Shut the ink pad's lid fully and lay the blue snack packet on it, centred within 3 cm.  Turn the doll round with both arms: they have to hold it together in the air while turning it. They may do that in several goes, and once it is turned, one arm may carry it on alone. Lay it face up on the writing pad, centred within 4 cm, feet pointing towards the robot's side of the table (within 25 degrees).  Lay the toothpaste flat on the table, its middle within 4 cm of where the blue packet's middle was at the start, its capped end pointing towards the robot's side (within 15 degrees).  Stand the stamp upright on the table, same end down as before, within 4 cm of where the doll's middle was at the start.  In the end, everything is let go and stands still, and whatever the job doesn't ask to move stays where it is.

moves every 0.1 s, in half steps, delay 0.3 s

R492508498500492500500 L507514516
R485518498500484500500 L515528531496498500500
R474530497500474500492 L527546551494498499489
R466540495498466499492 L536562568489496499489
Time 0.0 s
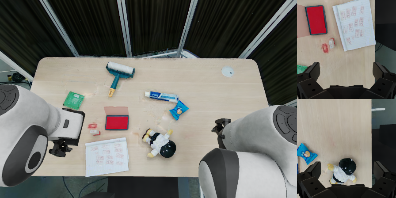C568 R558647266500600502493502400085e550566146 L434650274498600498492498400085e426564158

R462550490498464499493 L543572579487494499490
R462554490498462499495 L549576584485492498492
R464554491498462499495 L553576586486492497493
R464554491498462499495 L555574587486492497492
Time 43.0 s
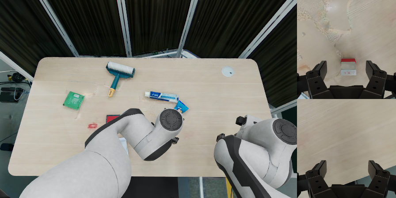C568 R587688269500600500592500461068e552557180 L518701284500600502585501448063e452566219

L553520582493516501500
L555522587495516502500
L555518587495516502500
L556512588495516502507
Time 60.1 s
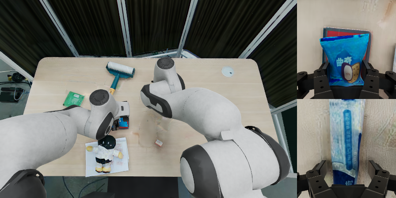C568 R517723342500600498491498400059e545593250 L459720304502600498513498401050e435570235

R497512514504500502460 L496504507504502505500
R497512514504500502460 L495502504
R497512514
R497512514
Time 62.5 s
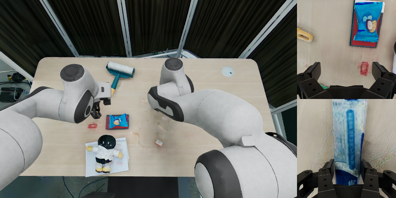C568 R525718338500600500544500410041e551587246 L441692316497600502513502401082e431562219

R535472437500438500490 L508482477495502493500
R536472435500438500490 L510482478495502493500
R536472435500438500490 L510482478495502493500
R536472435500438500490 L510482478495502493500
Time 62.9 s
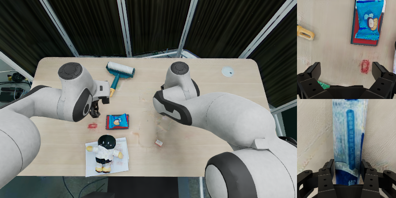C568 R531718333500600500570500428041e556584244 L440691316497600502513502401082e430562219

R538474436500440500490 L510482478495502493500
R538474436501440498490 L510482478495502493500
R537474438501440498490 L508482482497502494500
R528474445501454498490 L505484487
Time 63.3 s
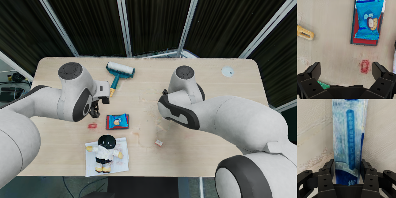C568 R534719329499600500585500448041e559583242 L440691316497600501513502401082e430562219

R526474446501460498490 L500490491
R522474448499464497490 L498498492
R521474450499464497490 L496502491
R519474453499468497490 L496504491
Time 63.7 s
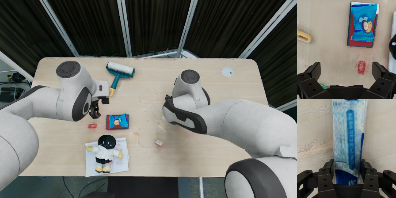C568 R539719326499600500596501470041e562581240 L441689315499600500512500401082e431561217

R521474454501468498490 L497504494
R522474455501468498490 L498502495
R523474454501468498490 L498502495
R521474454499474497490 L498502495
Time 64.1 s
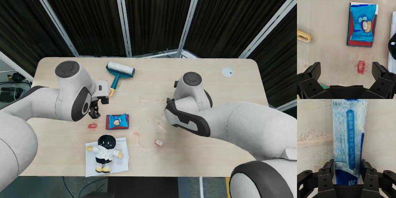C568 R540719323499600500599501484041e564580238 L441689314499600499512499401082e430561217

R516474459499482497490 L498502495
R511474463499488497490 L498502495
R508474465499490497490 L498502495
R508474468501492498490 L498502495
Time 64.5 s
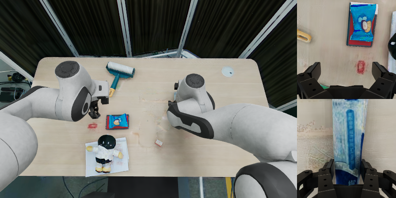C568 R542719322499600500600501495041e565580238 L441689314499600499512499401082e430561217

R509474466499492497490
R509474466499492497490
R509474466499492497490
R509474466499492497490
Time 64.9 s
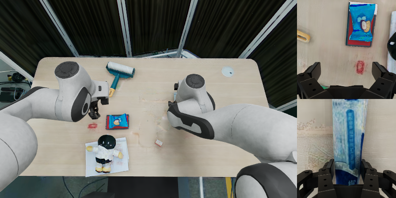C568 R542719321499600500600501497041e565579237 L441689314500600499512499401082e430561216

R511474467499492497490
R511474467499492497490 L501500503
R511474467499492497490
R511474467499492497490
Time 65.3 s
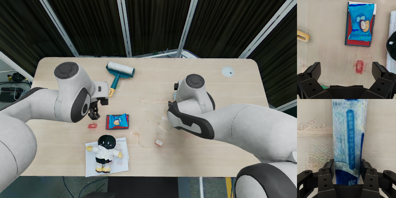C568 R542719321499600500600501497041e566579237 L441689313500600499512499401082e430561216

R511474467499492497490
R511476467499494497490
R508480473
R505486482
R501492489
R498496495
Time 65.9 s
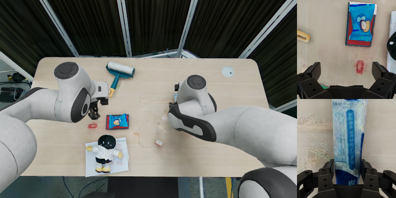C568 R543717318499600500600501500041e566577235 L441689313500600499512499401082e430561216

hold
hold
hold
R499512506
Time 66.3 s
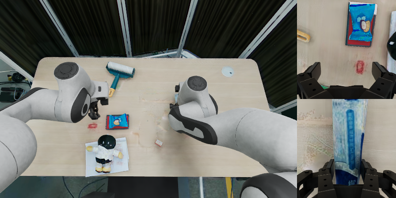C568 R544716317500600500600500500041e565576233 L441689313500600499512499401082e430561216

R498526515
R498534515
R498544515
R497548514
R495550518
R494546519
R493542521
R492534523
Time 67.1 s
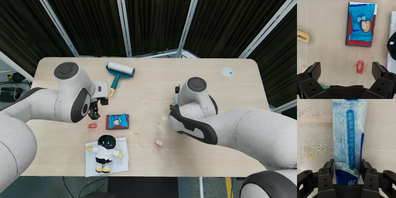C568 R544718317500600499600500501041e566577234 L441689313500600499512499401082e430561216

R493530526
R493524526503504499526
R493522526503504499526
R493522526503504499526
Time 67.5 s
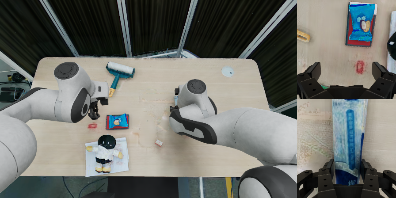C568 R544722316500600499600500502041e566578236 L441689313500600499512499401082e430561216

R494522524501504498519
R495524522501504498506
R495524522
R496524520
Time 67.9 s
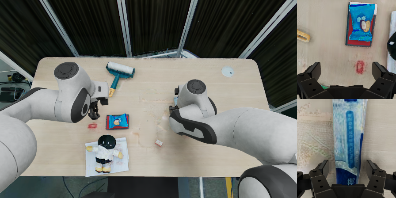C568 R544721316499600499600501502063e566579236 L441689313500600499512499401082e430561216

R496524520
R496524520
R495524522
R495524522
R494522519
R493500517
R494476515
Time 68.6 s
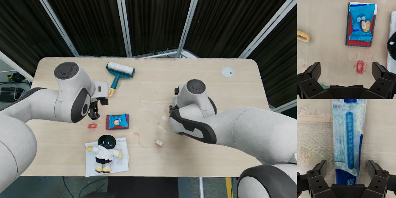C568 R544722317500600500600500502066e566579236 L441689313500600499512499401082e430561216

R497434514
R497396510
R506362501497506501510
R515342497497502501510
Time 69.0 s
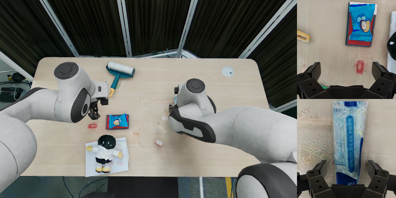C568 R544721318500600500600500502066e566578236 L441689313500600499512499401082e430561216

R525352491497502501518
R527370488497500501509
R518418485497500501509
R506460485
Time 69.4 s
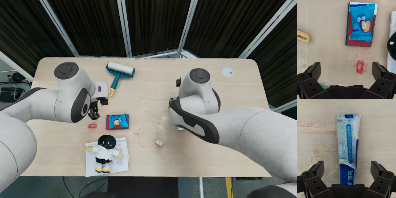C568 R545701321500600501600500500076e563571227 L441689313500600499512499401082e430561216

R496492486
R493508484494500506500
R492510486494500506500
R492508489496500507500
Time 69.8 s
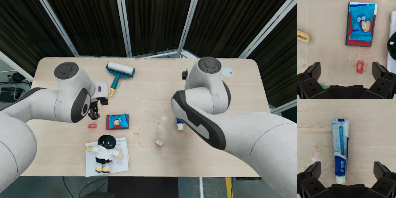C568 R548689321503600502600497500085e561566219 L441689313500600499512499401082e430561216

R493506492496500507500
R493504492496500507500
R493504492497500505500
R493504492497500505500
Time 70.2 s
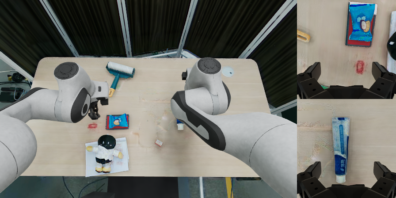C568 R548690320502600501600498500085e561566219 L441689313500600499512499401082e430561216

R493504492497500505500
R493504492497500505500
R493504492497500505500
R493504492497500505500
R496502495
R497502496
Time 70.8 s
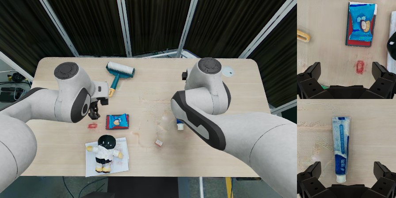C568 R548690320502600501600498500085e561566219 L441689313500600499512499401082e430561216

hold
hold
hold
hold
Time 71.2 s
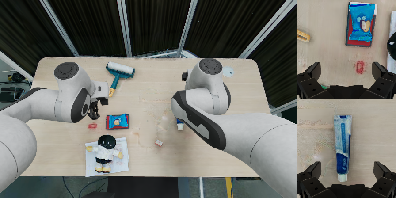C568 R547691319500600500600500500085e561566219 L441689313500600499512499401082e430561216

hold
hold
hold
hold
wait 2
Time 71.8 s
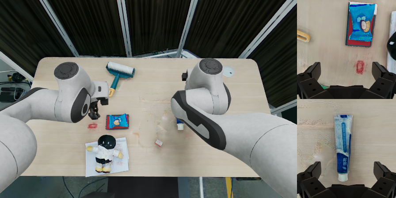C568 R547691319500600500600500500085e561566219 L441689313500600499512499401082e430561216

hold
hold
hold
hold
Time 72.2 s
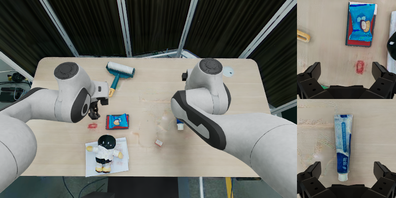C568 R547691319500600500600500500085e561566219 L441689313500600499512499401082e430561216

done
